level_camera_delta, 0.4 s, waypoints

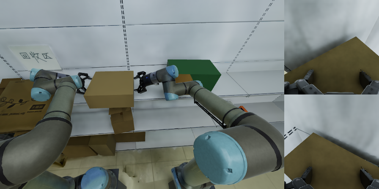R -63 539 613, -77 57 29, 3 49 -87, 88. L -353 535 600, 74 56 36, -3 -51 86, 87. Camera 1123, 0 72 69, 100 1 0

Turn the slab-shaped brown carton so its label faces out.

R500465500470494501500 L505465490469498493499
